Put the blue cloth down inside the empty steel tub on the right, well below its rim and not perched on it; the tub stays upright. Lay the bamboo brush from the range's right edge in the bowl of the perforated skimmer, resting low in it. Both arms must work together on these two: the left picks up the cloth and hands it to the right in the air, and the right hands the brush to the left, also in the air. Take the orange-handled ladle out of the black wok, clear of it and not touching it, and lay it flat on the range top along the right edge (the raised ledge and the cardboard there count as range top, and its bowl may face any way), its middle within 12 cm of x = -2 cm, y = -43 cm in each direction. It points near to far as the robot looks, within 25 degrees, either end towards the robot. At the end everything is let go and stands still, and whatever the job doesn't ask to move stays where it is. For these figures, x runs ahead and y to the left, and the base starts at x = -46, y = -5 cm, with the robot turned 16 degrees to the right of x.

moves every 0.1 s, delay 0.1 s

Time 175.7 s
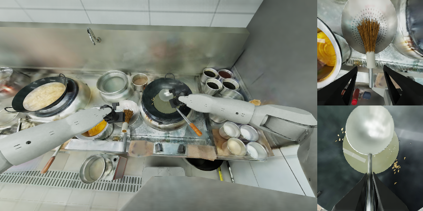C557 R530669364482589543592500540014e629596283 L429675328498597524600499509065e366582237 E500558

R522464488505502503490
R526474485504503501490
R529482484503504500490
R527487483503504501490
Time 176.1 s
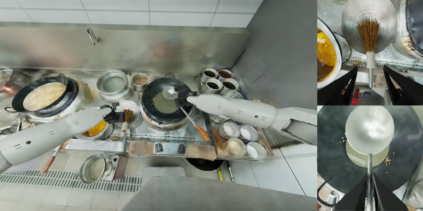C557 R539661356482587546593499537014e640592277 L429675328498597525600499509065e366582237 E500558

R527490481502503502490
R520491488502502501490
R522491489502503500490
R524490487503503500490
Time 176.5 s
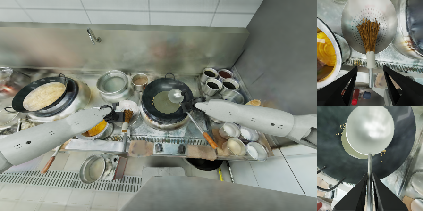C557 R549662348484587547594500533014e648589268 L429675328498597525600499509065e366582237 E500558

R524490481503503501490
R521492488502502501490
R523493489502503500490
R525491487502503500490
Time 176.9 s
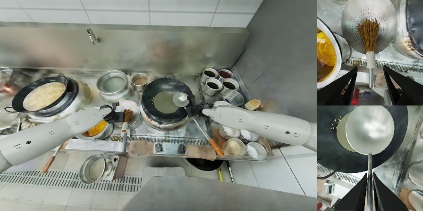C557 R557663340486587547595499530014e655587260 L429675328498597525600499509065e366582237 E500558

R525491480502503501490
R521493487
R523493489502503500490
R523491487503503500490
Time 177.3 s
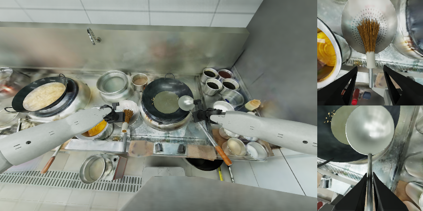C557 R566664332487587547596499527014e661583251 L429675328498597525600499509065e366582237 E500558

R524491481503502501490
R521493487
R524496488502503500490
R524495487502503500490
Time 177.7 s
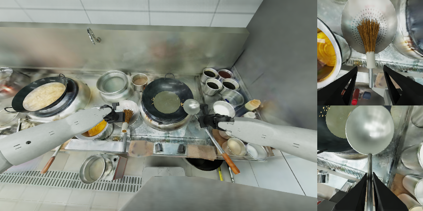C557 R575665323489587548597499524014e666579242 L429675328498597525600499509065e365582237 E500558

R525497481502503501490
R521497487
R521504493502502500490
R519510494502502500490
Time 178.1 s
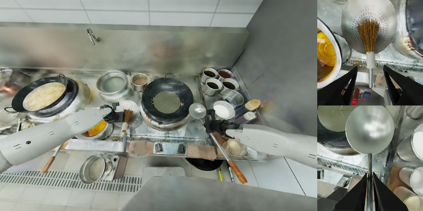C557 R583668315490587548598500521014e670575234 L429675328498597525600499509065e365582237 E500558

R520515491502502500490e504498482
R516509494e503499485
R513517498
R510526500
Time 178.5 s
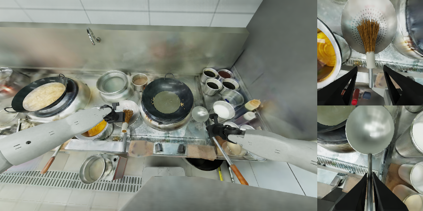C557 R588675311490587548598500520014e671576230 L429675328498597525600499509065e365582237 E500558

R510530503502501501490
R504518506
R500517509
R499518512
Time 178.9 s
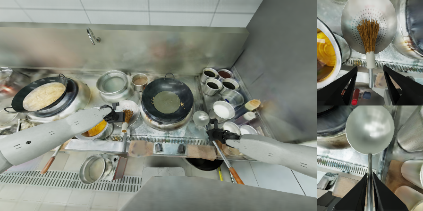C557 R592687309491587548598500519014e670579230 L429675328498597525600499509065e365582237 E500558

R499520512
R500516510e494515502
R498508509e495512500
R498506509
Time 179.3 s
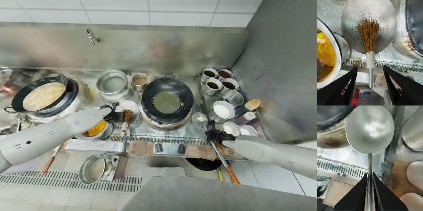C557 R593696311491587549598499519014e668584231 L429675328498597525600499509065e365582237 E500558

R498507506
R498503509
R498499511
R498498512
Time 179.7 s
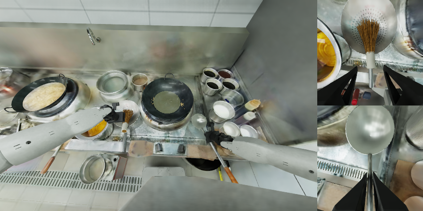C557 R594700310491587548598500519014e667587231 L429675328498597525600499509065e365582237 E500558

R498500510
R498500510
R497498510
R497495510
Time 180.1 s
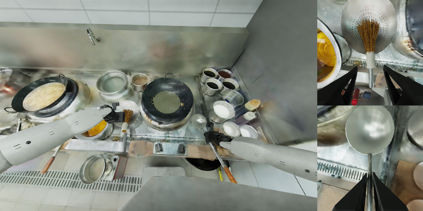C557 R594703310491587548598500519014e666588232 L429675328498597525600499509065e365582237 E500558

R497492510
R497491510
R497491510
R498492509
R498494507
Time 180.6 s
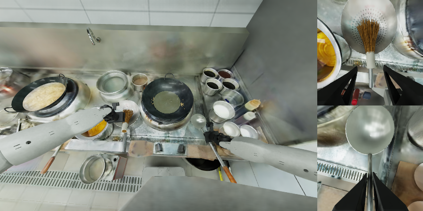C557 R594703312491587549598500519014e666588232 L429675328498597525600499509065e365582237 E500558

R499496504
R500498502
hold
hold
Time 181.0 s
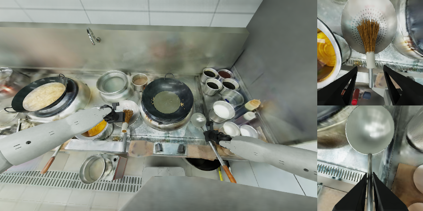C557 R594702313490586550598500519014e665589233 L429675328498597525600499509065e365582237 E500558

R501508507
R503517513
R502514511
R501513508
R500512506
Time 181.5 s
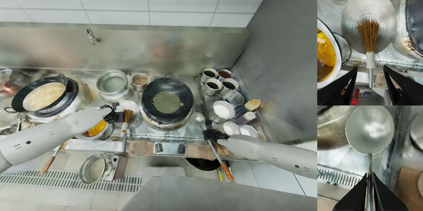C557 R593707316490586550598501519014e663592235 L429675328498597525600499509065e365582237 E500558

R504512506
R502512503500501499490
R500511500
R499511499
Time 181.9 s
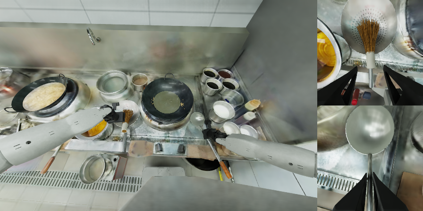C557 R595711319491586551598500518014e662594236 L429675328498597525600499509065e365582237 E500558

R500508497
R501507496
R501508497
R501510497
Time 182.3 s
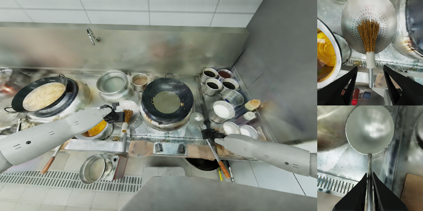C557 R595713319491586551598499518014e661596237 L429675328498597525600499509065e365582237 E500558

R500511496
R500507496500500500517
R500504496500500500517
R501502497499500500515
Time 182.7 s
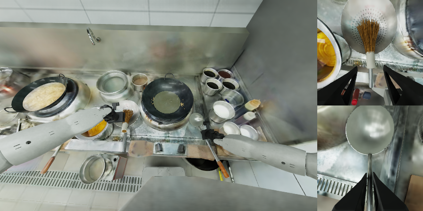C557 R594715320491585552598500518026e660597237 L429675328498597525600499509065e365582237 E500558

R502504494
R502504493
R502503495
R502502496
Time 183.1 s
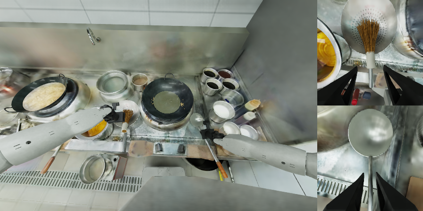C557 R594715320491585551598500519028e661596237 L429675328498597525600499509065e365582237 E500558

R501501497
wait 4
R500483499
R500466499
R501448496501500500511
R507437498502500499511
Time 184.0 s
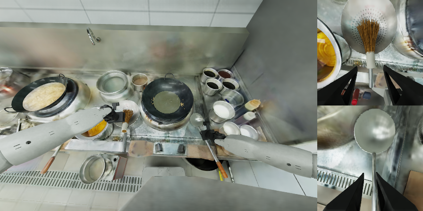C557 R592706317489586550598501520032e664591235 L429675328498597525600499509065e365582237 E500558

R507435492502500499520
R506438487501501499515
R504450488501501499517e513472478
R503460491501500500510e510478482
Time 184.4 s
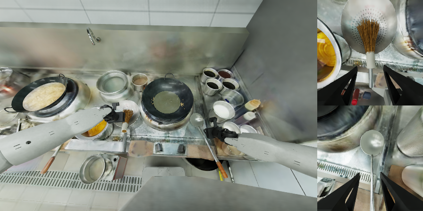C557 R593683313490586551598500519054e670580229 L429675328498597525600499509065e365582237 E500558

R504481492500500499506
R503497491
R502501496
hold
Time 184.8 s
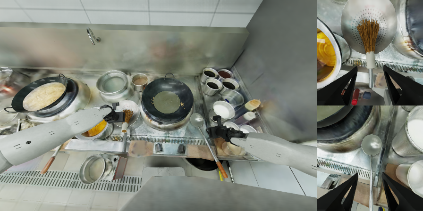C557 R594678312490585551598500520059e672575225 L429675328498597525600499509065e365582237 E500558

hold
hold
hold
hold
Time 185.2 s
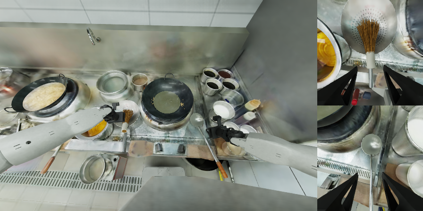C557 R594678312490585551598499519059e672575225 L429675328498597525600499509065e365582237 E500558

hold
hold
hold
hold
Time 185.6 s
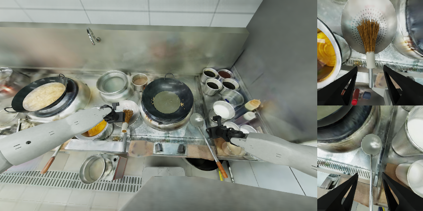C557 R594678312491585551598499519059e672575225 L429675328498597525600499509065e365582237 E500558

hold
hold
hold
hold
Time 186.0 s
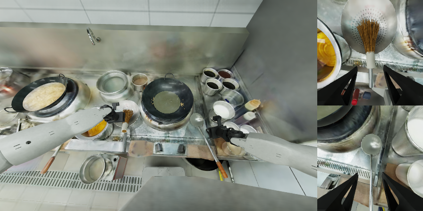C557 R594678312491585551598499519059e672575225 L429675328498597525600499509065e365582237 E500558

done
